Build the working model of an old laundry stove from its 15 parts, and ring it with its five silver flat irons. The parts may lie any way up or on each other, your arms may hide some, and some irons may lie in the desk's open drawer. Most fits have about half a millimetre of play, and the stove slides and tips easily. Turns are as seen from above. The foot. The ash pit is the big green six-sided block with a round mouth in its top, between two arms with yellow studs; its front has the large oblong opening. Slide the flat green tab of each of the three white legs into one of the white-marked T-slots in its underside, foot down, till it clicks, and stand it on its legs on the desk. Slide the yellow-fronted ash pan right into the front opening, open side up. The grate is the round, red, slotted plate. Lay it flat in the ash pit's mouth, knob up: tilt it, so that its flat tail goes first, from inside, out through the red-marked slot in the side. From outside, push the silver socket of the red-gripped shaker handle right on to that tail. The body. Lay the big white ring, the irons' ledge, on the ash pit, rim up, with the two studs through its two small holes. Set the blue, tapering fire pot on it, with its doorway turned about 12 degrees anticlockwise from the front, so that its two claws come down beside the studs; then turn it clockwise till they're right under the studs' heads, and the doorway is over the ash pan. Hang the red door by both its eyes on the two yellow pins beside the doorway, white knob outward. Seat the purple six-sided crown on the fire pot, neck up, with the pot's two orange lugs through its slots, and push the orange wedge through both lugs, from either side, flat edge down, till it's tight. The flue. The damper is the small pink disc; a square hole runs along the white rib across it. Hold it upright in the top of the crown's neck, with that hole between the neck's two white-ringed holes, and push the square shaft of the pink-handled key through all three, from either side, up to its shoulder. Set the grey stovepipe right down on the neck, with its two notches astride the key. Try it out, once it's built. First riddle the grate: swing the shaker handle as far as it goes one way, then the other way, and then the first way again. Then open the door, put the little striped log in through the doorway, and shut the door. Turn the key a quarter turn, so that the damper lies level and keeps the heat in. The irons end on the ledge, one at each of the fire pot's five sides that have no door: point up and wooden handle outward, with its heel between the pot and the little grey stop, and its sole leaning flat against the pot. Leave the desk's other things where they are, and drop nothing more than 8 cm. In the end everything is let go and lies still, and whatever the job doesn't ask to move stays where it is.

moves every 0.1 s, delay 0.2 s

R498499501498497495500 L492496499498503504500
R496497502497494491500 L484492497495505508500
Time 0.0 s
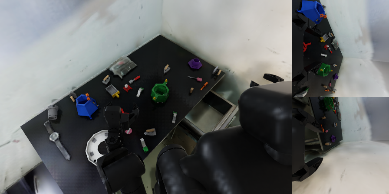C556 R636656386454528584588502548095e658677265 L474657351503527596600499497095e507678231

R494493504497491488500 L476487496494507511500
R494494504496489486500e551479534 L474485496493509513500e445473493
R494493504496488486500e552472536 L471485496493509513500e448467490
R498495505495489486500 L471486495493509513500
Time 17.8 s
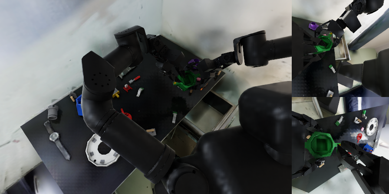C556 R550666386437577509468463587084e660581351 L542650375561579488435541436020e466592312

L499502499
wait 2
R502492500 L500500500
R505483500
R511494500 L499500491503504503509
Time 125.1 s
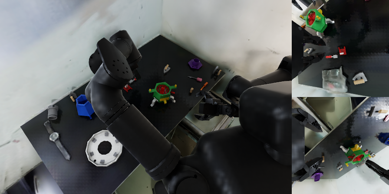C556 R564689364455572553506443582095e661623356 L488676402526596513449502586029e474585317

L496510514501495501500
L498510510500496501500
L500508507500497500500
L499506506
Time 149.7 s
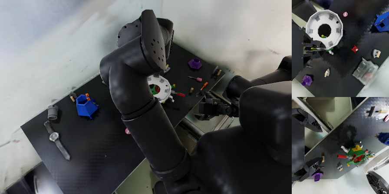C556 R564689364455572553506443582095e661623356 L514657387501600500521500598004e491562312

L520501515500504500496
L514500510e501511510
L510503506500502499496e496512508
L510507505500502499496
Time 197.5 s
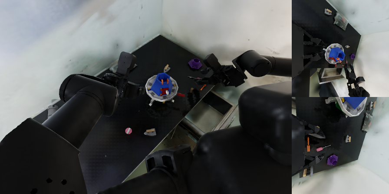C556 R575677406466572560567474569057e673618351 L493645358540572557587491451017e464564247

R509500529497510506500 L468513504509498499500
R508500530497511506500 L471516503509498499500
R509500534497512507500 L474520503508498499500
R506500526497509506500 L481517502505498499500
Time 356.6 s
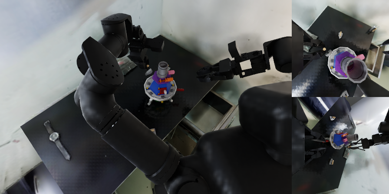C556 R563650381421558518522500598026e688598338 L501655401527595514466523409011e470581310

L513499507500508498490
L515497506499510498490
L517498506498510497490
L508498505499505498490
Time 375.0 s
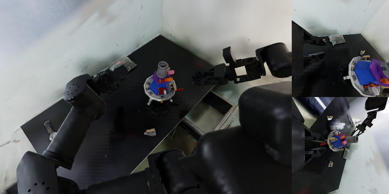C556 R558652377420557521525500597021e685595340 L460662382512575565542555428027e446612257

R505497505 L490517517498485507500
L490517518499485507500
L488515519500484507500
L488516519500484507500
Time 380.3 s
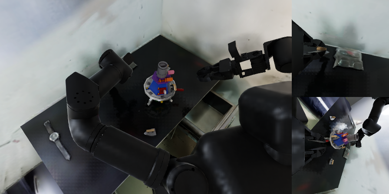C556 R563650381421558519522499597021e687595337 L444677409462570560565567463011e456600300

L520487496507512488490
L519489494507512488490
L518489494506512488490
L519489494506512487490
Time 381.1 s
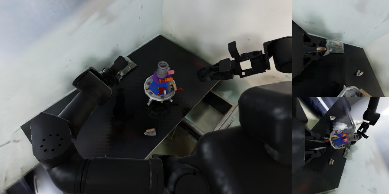C556 R563650381421558519522499597021e687595337 L461670403512564576570548448011e446606275

L516491493505511488490
L516491493505512488490
L515491493505511488490
L515493493505511487490
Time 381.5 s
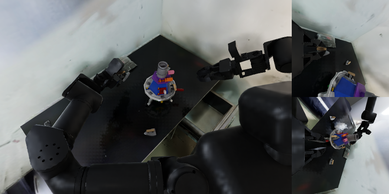C556 R563650381421558519522499597021e687595337 L469665400537554576568540438011e446609270

L516492493505512487490
L516493493504512488490
L516492493504511489490
L516493493504511489490
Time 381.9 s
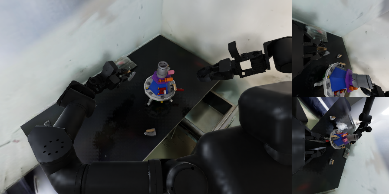C556 R563650381421558519522499597021e687595337 L477661396560539570563532429011e446612273

L517493493505512488490
L517493493505512488490
L516493493504512488490
L517491494504512488490
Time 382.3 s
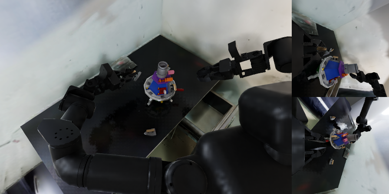C556 R563650381421558519522499597021e687595337 L485657393577523559554526420011e447614280

L517493494504512489490
L516494495504510491490
L511496497503506493490
L508499498502503496490
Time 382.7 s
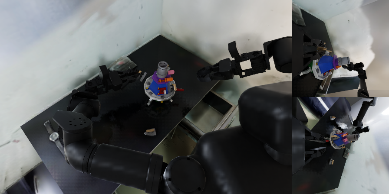C556 R563650381421558519522499597021e687595337 L492654389589506545543522412011e450620288

L507502498502502498490
L507501498
L506501498501501499490
L505500498501501498490
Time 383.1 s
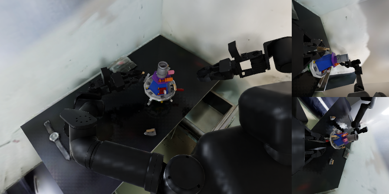C556 R563650381421558519522499597021e687595337 L496654388592500540539521410011e452623292

L506501499
L506501499501501499490
L505500499
L502499500
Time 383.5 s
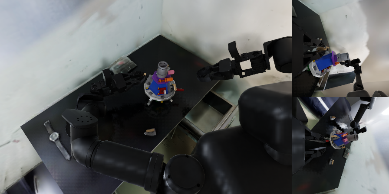C556 R563650381421558519522499597021e687595337 L498655387592499539538521410011e452623292

L500498501
L500498501
L500497501
L500497501
L500498501
L500498501
L499498501
L499498501
L500497501
L500497501
L499498501
L499498501
L499498501
L501500500502499499490
L502503499
L503505499501498498490
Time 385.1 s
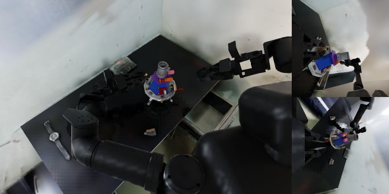C556 R563650381421558519522499597021e687595337 L499656387592498538538521410011e452624292

L502503499
L502502498
L500500500
L500502500501499499490
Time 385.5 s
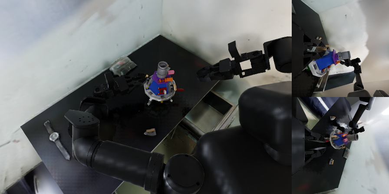C556 R563650381421558519522499597021e687595337 L501658386592496539539521410011e452625292

L501504500500499498490
L501503501
L500501501
hold
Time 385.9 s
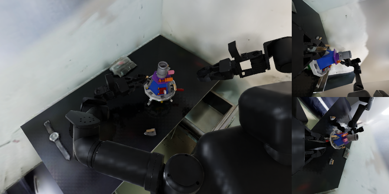C556 R563650381421558519522499597021e687595337 L501659386592495540540520411011e453626292

hold
hold
hold
hold
R509491508504498498508 L500499501500500500514
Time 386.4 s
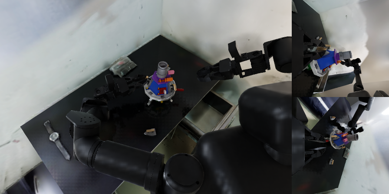C556 R563650381421558519522499597021e687595337 L501660386591495540540520411011e453627292

R519483516509495496508 L500499501500500500512
R516483517508497498506 L499499500500500500509
R515483516507497498500 L496499499
R520481518509495496500 L494500498
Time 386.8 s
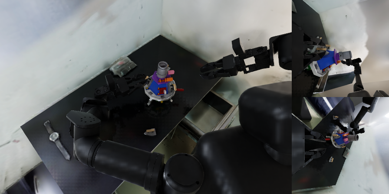C556 R567646384422559519518492598027e689595335 L501659386591495540540520411020e453627292

R523475523511496496500 L492500498
R513484514507498498500 L495501498
R511486516507497498500 L488501495
R515484522510494496500 L479501491500499501500
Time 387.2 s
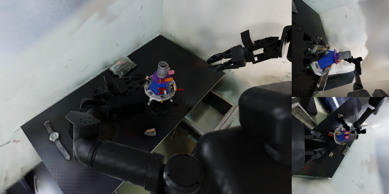C556 R575639390424561521510480597029e692594331 L499659385592495540540520411021e452627292

R515482524510496497500 L478501492
R502488527509495496500 L483499490501498505500
R491494532510494495500 L485497488502498510500
R489498530509494495500 L484494490503497510500
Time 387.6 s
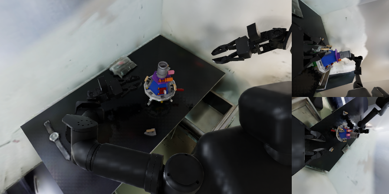C556 R580633399425562523502467594029e692593331 L493660382591497541540521411021e451626289

R488501529508494496500 L488494491502497509500
R485501532509494496500 L491495490502497510500
R484503533509494495500 L491493491502497511500
R482510529510494494500 L490493490502498512500
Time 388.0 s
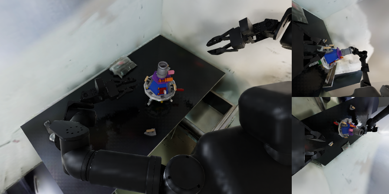C556 R575632411427563525490454588029e684590339 L488658377590509544539530413021e448621281

R479517526511493494500 L489491489503498513500
R483516518508494495500 L491492492503498510500
R485521511507495495500 L493492493503498509500
R482527507509494495500 L493493492502499511500
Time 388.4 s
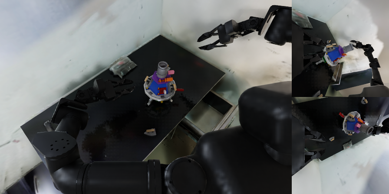C556 R567636422429565528478442579029e674588347 L484656373585523547535540415021e446616271

R479533503508493494500 L491490492502499511500
R480532503507493494500 L491490492503499511500
R480531503508493494500 L491492491502499511500
R481533503508494494500 L492492491502499511500
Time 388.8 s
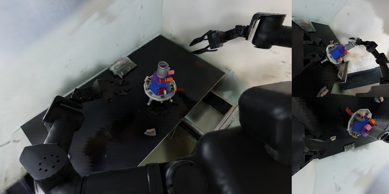C556 R560646425432567530467435569029e667590352 L481655369580535548529547417021e445615263

R488521501504496497500 L496493496502500506500
R488520501505495497500 L495493495502500506500
R484525504508494495500 L492495492501500510500
R479534500508493494500 L491492491502500511500
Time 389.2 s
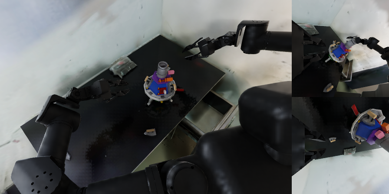C556 R554656426434568532457431559029e660593356 L478653366575544549523553418021e446615256

R487520501504496496500 L496494495501500507500
R488520501504496496500 L496495496501500505500
R485523504507495496500 L495496495501500506500
R483528500505494495500 L494496495501500506500
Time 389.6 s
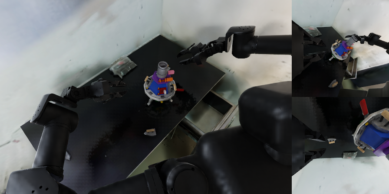C556 R547665428436569534449429549029e652596359 L476651363569552550516556419021e446616251

R488522501504495496500 L496496496500500505500
R489516503504497498500 L497498498500500503500
R491514502502498498500 L499498500
R492511502
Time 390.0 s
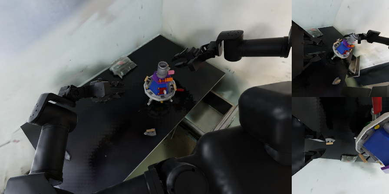C556 R542674429437570535442429539029e645599361 L474650361565557550511558419021e447616249

R494508502501499499500
R495508501502499499500
R495507500
R495507501501499499500
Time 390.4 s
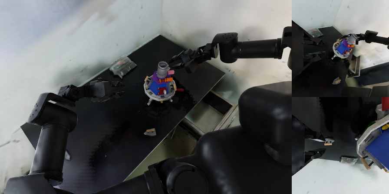C556 R539678429438570535440429537029e641601362 L474650361565557550511558419021e447616249

R495506502
R495506501501498499500
R497504500
R498502499
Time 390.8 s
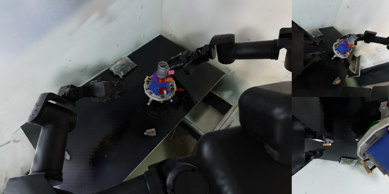C556 R538680430439571535439429535029e639602363 L474649361565557550510558419021e447616249

R499501499
R499501499
R499501499
R499501499
R499501499
R499501499
R499501499
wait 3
R496505502
R494508503
R494508503
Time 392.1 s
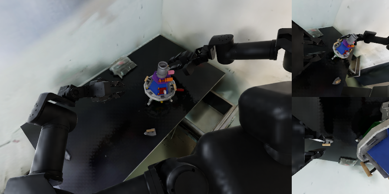C556 R537681430439571535438429534029e638603363 L474649361565557550511558419021e447616249

R497503503
R497502503
R496502504
R495503503
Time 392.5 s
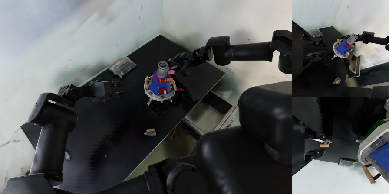C556 R535684431439571535438430534029e635605363 L474649361565557550511558419021e447616249

R496503503
R496503503
R497501503
R498499502501500501472
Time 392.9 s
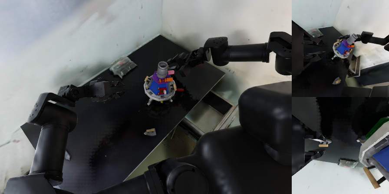C556 R534686432439571535438430534029e633607363 L474649361565557550511558419021e447616249

R499498501501500501472
R500499500500500501481
R501500500499500500488
R501500500499500500488
